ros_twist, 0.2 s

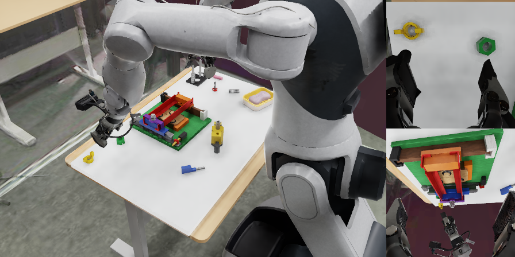R 436 -152 165, 5 37 -93, -99 15 1, 108. L 534 246 91, 45 0 -90, 2 -100 0, 74. Camera -219 846 883, 43 -64 -64, -83 -56 0

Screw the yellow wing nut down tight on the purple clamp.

right_twist: {linear: {x: 0.000, y: 0.000, z: 0.000}, angular: {x: 0.00, y: 0.00, z: 0.00}}
right_gripper: {position: 0.109}
left_twist: {linear: {x: 0.031, y: 0.083, z: -0.031}, angular: {x: 0.01, y: -0.05, z: 0.02}}
left_gripper: {position: 0.075}
